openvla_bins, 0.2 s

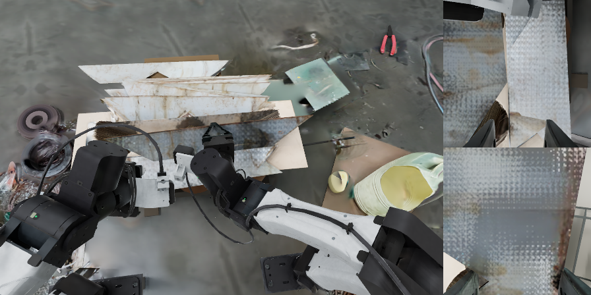R -18 -28 652, -16 -67 73, -1 -74 -68, 55. L -174 66 574, 17 -14 98, 4 99 14, 34. Camera 724, 6 -39 -92

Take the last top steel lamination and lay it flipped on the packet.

122 139 124 143 125 128 128 130 111 121 99 126 125 58
